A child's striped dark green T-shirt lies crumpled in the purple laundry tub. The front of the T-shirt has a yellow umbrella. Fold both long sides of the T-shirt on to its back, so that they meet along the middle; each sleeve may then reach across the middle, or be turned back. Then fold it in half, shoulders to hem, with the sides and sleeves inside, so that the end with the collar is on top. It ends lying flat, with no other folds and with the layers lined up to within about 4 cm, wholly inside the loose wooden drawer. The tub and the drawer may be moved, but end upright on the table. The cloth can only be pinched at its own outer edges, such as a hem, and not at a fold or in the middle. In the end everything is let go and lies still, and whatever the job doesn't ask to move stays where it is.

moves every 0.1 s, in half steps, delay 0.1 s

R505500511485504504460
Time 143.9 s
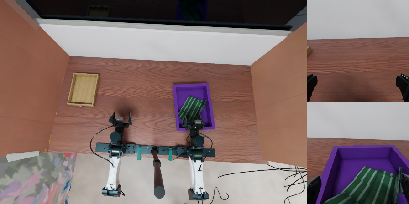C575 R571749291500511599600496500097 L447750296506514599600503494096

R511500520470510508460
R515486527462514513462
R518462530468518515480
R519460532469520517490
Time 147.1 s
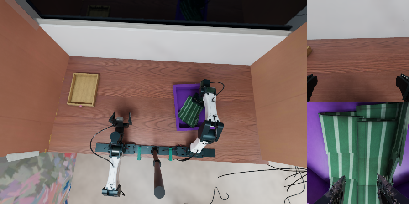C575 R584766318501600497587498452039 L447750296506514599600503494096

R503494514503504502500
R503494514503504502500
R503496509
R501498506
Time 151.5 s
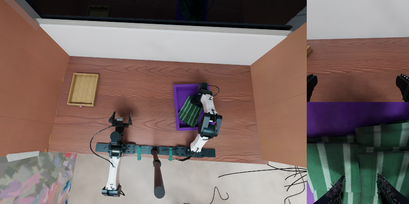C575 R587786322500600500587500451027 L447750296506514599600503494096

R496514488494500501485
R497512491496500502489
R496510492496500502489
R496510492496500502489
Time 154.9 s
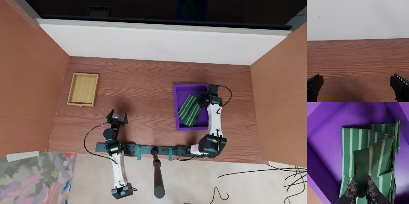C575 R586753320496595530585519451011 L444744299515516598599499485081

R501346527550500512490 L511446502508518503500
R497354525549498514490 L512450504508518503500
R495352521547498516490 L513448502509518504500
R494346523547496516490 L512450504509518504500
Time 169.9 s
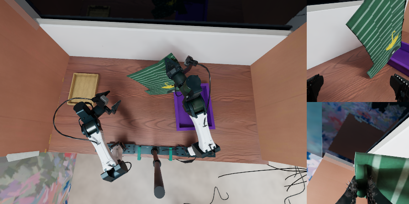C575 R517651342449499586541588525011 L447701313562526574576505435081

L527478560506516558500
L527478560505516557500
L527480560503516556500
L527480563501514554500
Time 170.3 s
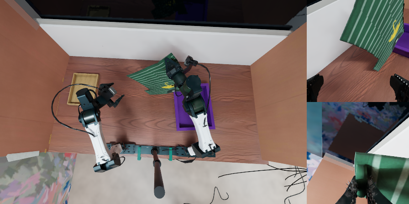C575 R517651342449499586541588525011 L452694321560542568565523428081

L527482563500514553500
L527482563500514553500
L526490564502514550500
L525496566505514549500
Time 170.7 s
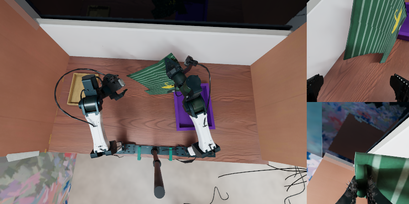C575 R517651342449499586541588525011 L458687328553558561550537422081

L528520565504508537500
L527536563503506524500
L524544553497502515500
L523544545494500508500
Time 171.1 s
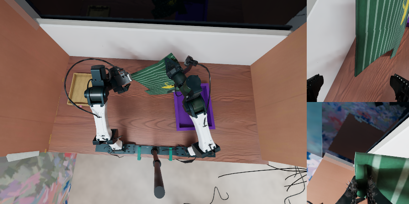C575 R517651342449499586541588525011 L463687337546565561538547420081

L522540539495502504500
L520540531493502503500
L518546527488500499500
L518550527487500501500
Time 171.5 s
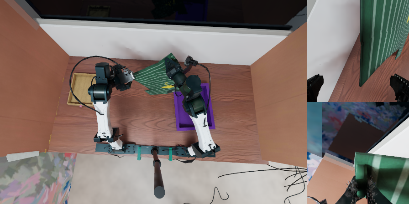C575 R517651342449499586541588525011 L465688341544565562536550421081

L518550527486500500500
L518550527487500498500
L518548527488500499500
L517542521488500499500
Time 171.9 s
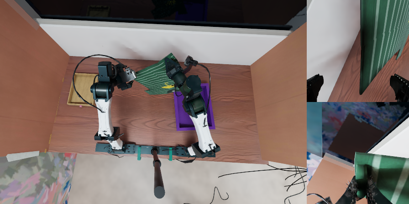C575 R517651342449499586541588525011 L466691343543567561536549421081

L516538516488502499500
L513536516489502498500
L511532512491500499500
L512528511492500497500
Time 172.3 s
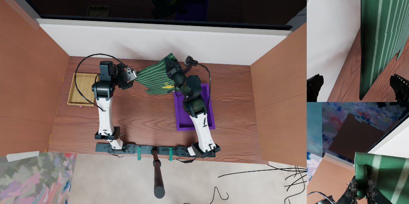C575 R517651342449499586541588525011 L467693344543567560536548420081

L512528511491502499500
L510522507492502497500
L505516506
L503508502
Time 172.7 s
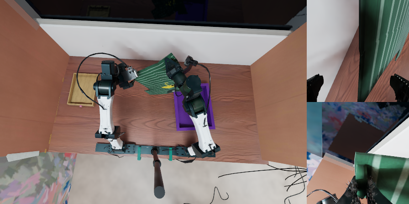C575 R517651342449499586541588525011 L468695345543569558536546419081

L503504499
L503504499
L504504501
L503504499
hold
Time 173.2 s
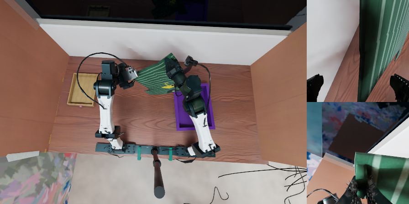C575 R517651342449499586541588525011 L468696345544569558536545418081

hold
hold
L500500500500500500460
L500500500500500500460
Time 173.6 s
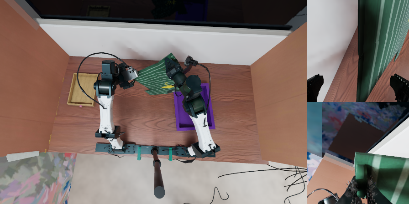C575 R517651342449499586541588525011 L468696345544569557536545418071

L500500500500500500460
L500500500500498500460
L500500500500498500470
L500498500502500501486
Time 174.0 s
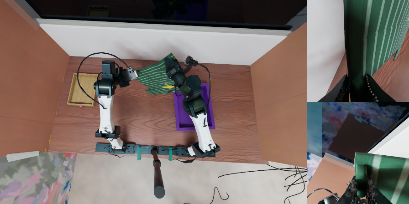C575 R517651342449499586541588525011 L468697345544569557536544418015

L500494500502500501486
L500494500503500502486
L500494500
L498494499
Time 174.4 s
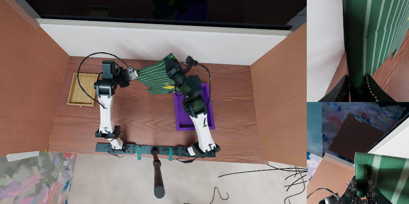C575 R517651342449499586541588525011 L469697345544570556536544418015

L497494501
L496494499
L496496499
L497494501
L498496499
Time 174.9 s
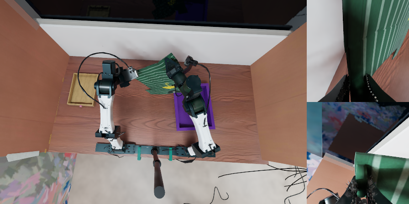C575 R517651342449499586541588525011 L468697345544570557536544418015

L498496499
L498496499
L499496497
L499496497
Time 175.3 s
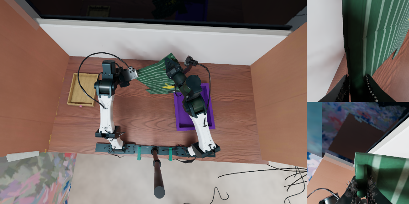C575 R517651342449499586541588525011 L468697345544570557536545418015

L499496497
L499496497
L499496497
L499496497
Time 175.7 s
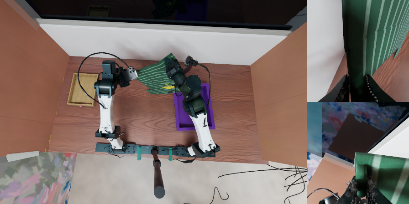C575 R517651342449499586541588525011 L468697345544570557536545418015

L499496497
L499496497
L499496497
L499496497
L499496497
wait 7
R500502507498508506490 L491486506513496506490
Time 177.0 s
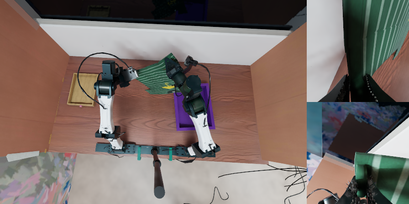C575 R517651342449499586541588525011 L468696345544569557536545418015

R498506513496514512490 L480472511526492515490
R498508518495520518490 L470466511534488521490
R497518522491524520490 L467470509533488525490
R502522526490528522490 L468476512532486527490
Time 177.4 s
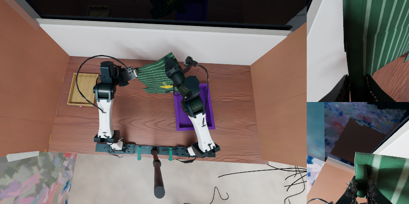C575 R517650342454495588537590524011 L465689347537561570535561429015

R504522529489530524490 L467484516531486529490
R502528536487530523490 L466488518531486529490
R500532542487530523490 L466490518531484529490
R496534548487530523490 L467492516531484529490
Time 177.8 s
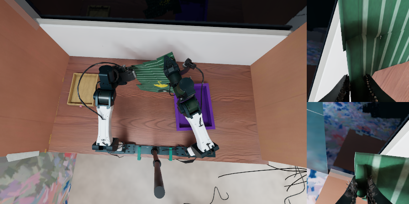C575 R516650344465494593529594517011 L461682349526547585530579447015

R497526547490530522490 L468494515531484529490
R498516545493530524490 L467496516531484529490
R501512544495530525490 L467498516531484529490
R500516549495530525490 L471506517531484529490
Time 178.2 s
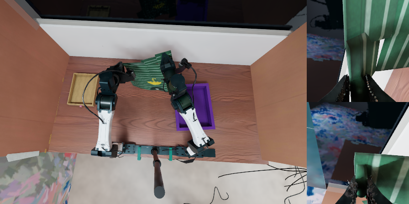C575 R515654351478496597521597509011 L457676351515528595521593469015

R498522552493528524490 L473510518530482530490
R497528554496528524490 L475518522528482529490
R496532555499526523490 L476522525528482529490
R496536565504522519490 L479536541525484524490
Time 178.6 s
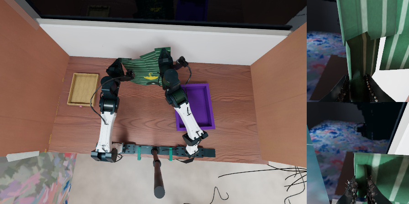C575 R514657359491496599511599505011 L454673354506505600509599494015

R497538575509516516490 L483546554519486518490
R499534558506510509490 L487548547508490510490
R501540562508506503490 L492574568498494506490
R507536571512506501490 L492582582501494503490
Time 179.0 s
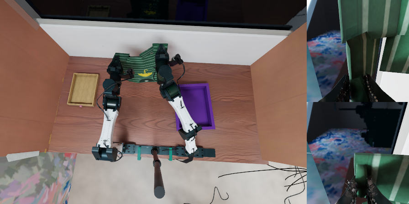C575 R512661368497490599503599510011 L452672358502488599501599512015

R508544569508504498490 L494580579
R498566581507500493490 L495594584494496501490
R492562582513494492490 L493588588502496501490
R492558572512494489490 L493580578
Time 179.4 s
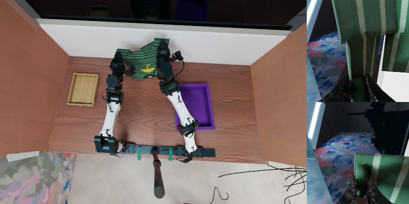C575 R514663377500479598499598521011 L453677367502481598500598519015

R480574557496494488490 L482590558490494500490
R470576540488496489490 L473578535491494499490
R459570506478496492490 L461572497487490498490
R455572484467498495490 L451588476474488499490
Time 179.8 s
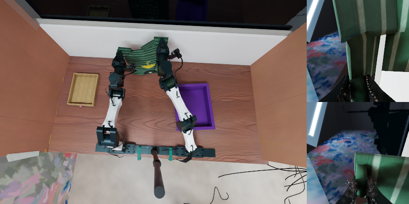C575 R513671385498478598501598522011 L452685374501480598500598520015

R459558482472500498490 L461570476477490499490
R464530461479498502490 L457530456482490498490
R471514446481498504490 L455522442482490498490
R482510451483500503490 L459524450483490496490
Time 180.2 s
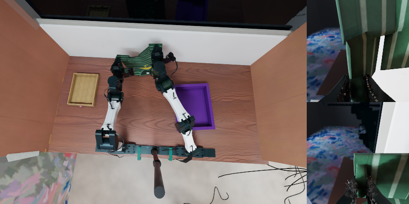C575 R506684383494496600505600504011 L447696369498495600499600505015

R473510447481498504490 L459528450479490495490
R470522445474496502490 L457544446470488494490
R474520453478498504490 L460540453475488495490
R473516447478498504490 L460534448477488494490
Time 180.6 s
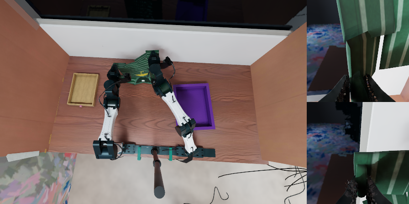C575 R501689375491511599507599489011 L442700359494509599499600491015

R473520440473498503490 L458542442471488492490
R479504446479498505490 L460542448473488493490
R482492441487498508490 L468538451478488492490
R487498438487498508490 L472548449476490493490
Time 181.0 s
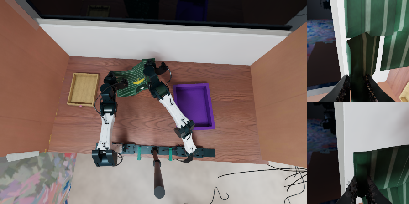C575 R495699368488529595510595472011 L437704350489523597500597477014

R489512434482498505490 L472556449474490492490
R489532432482498502490 L476556450477490491490
R492548431480498501490 L482560449478490492490
R494558428478500500490 L483564447478490492490
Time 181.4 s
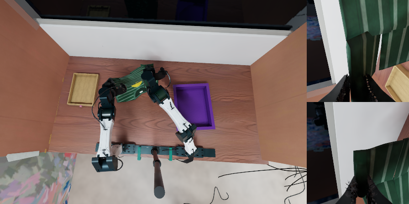C575 R493702358486538591510592463011 L434710340487536592503593464014

R497536447486500500490 L483550464485492494490
R499534446487500501490 L483550464483492493490
R503542439484500499490 L486558457480492494490
R500552430482500498490 L487568448476492493490
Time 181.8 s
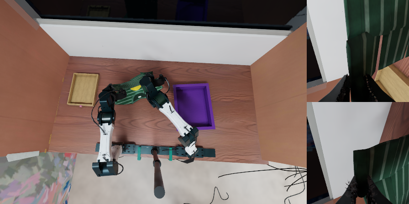C575 R493710350485547587511588454011 L433716333486544589505590456014

R499536446487500498490 L489550463483492493490
R501540445486500500490 L488550465485492494490
R505548440484500499490 L488558458482492495490
R503558429481498496490 L489570446477492494490
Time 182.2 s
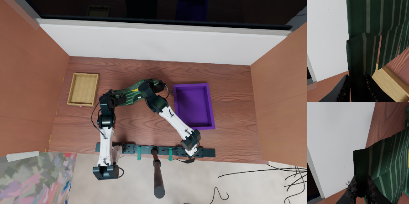C575 R492718341485554583513584447011 L433722326485552584507586449014

R499540446487498498490 L490552462483492493490
R501542445488500499490 L492554463485492494490
R506548439487500498490 L494560459485492494490
R506558429487498498490 L495574448480492494490
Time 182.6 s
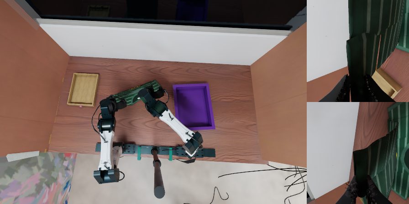C575 R493726332485561578515579440011 L433729318485558580508581442014

R505540447491500499490 L494556462485492494490
R508540450494498498490 L494556462488492496490
R510546444494496498490 L497562459488494496490
R513558431493494495490 L501574450486494495490
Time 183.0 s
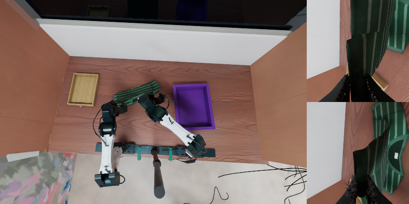C575 R494734324485566574517575437011 L433736312485563576510578438014

R509542448495496497490 L501558464488494496490
R511542449495494497490 L502560462488494496490
R511548445497494498490 L502564458486494495490
R513560431496490495490 L506574449485496494490
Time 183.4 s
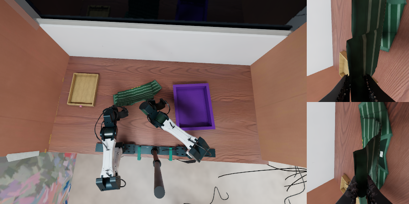C575 R495741315483568571520573435011 L434743305485565574511576435014

R509546448496492495490 L504558462488496496490
R512548450495492494490 L504560462488496496490
R512552447496490495490 L505566457485496497490
R514562434495488494490 L506576449483496496490
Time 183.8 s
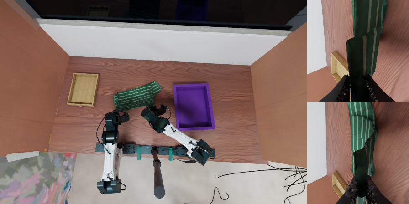C575 R497749307480569569524572435011 L435751298486568572512573433014

R515568433490486493490 L509580445483494496490
R514570437490486493490 L509584445483494496490
R511548456493492495490 L503564461485494497490
R508546460492492494490 L501560464485494497490
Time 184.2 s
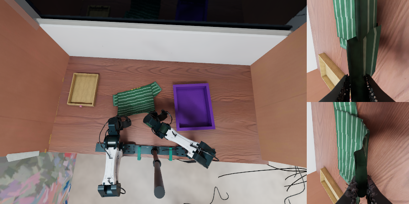C575 R499759298477573565531568434011 L437761290487572569512570429014

R506542463492492497490 L502556465485494497490
R509546462491492496490 L503564461484494499490
R508534471493494495490 L500546471487494498490
R505528475495494497490 L498542474488494499490
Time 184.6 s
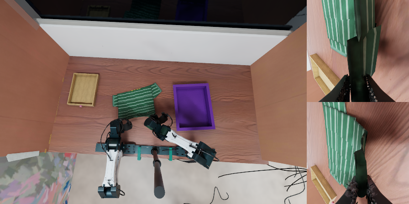C575 R499765293476576561534565432011 L438767286488574566513567427014

R505526475497494498490 L499540477488494499490
R508528474495494497490 L500542476487496498490
R507526476495496497490 L499540477487496498490
R506522480495496497490 L499536477489496498490
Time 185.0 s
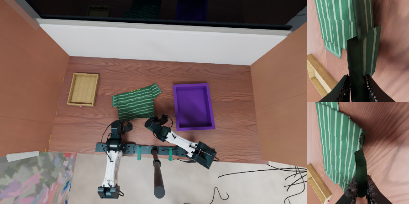C575 R500768290475577559536564432011 L438770284487575565513566426014

R506522480495496497490 L499536477489496498490
R506524480495496497490 L499536477488494499490
R506524480497496498490 L499536480488494499490
R505518482 L498532482488494499490
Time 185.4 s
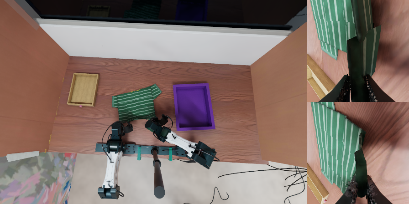C575 R500770289474578557537562431011 L439772282488576564514565425014

R506514485 L496526485490494500490
R505510489 L496522488491496499490
R507510490 L496522488491496499490
R507510490 L496522488490496500490
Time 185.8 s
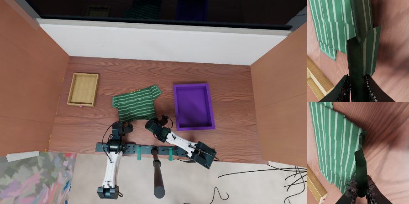C575 R500771288474578556538562431011 L439773281488576563514565425014

R505506493 L496524488490496500490
R502502497 L495520489493496500490
L497514493493498500490
L498508496
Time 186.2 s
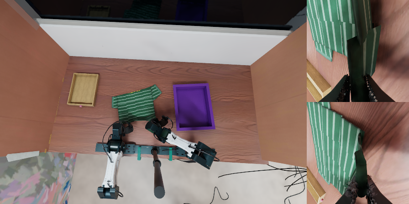C575 R501772287474579556539561431011 L438775280487578561515562423014

hold
hold
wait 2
R497470522504506501490 L496466524507500500490
R494442544511512502490 L490436546512500501490
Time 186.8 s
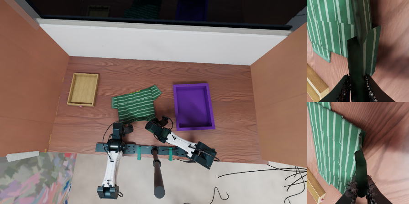C575 R501772286474579556539561431011 L438776280487580559515561422014

R484410569517516507490 L488404570519500504490
R477388586524520511490 L492386582524504504490
R482386597522524508490 L492386582522506503490
R486390602518524505490 L490386585521506505490
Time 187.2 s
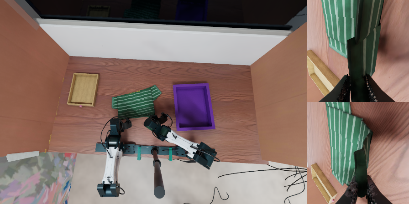C575 R498760294475575562533566433011 L435765288484576563517565426014

R483394612515526506490 L490386588522508503490
R484400615514524505490 L492386589522508503490
R483400617511524505490 L492386589522508503490
R484400615511522505490 L492384589522508503490
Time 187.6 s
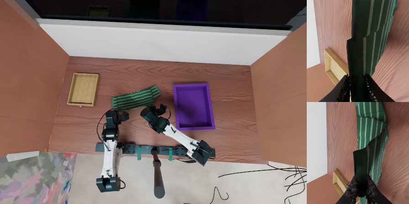C575 R495743309481569569523572434011 L433751301482571568516570431014

R487396615514516505490 L493382588524508504490
R491396612517510504490 L496378587524508504490
R498394608525508503490 L502378582533508505490
R506392604533506501490 L506378579539510507490
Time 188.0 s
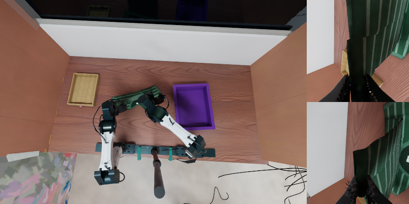C575 R492726326483563576513577438011 L431736315482565574514576437014

R511390600536506498490 L512380571542512507490
R516386601538508497490 L516380572540512508490
R518384600538508497490 L520380570540512508490
R522384598539508496490 L524380570540512508490
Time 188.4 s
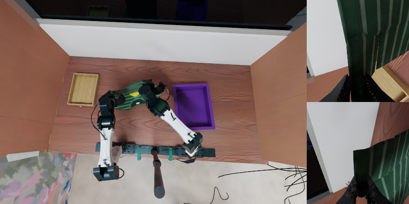C575 R492707340483547587507588453011 L431720327482548586510588453014

R531388592538510494490 L530382569540512508490
R536394585538512494490 L534384567540514508490
R544400577536514493490 L541386567539514507490
R552406570535514492490 L544388567539514507490
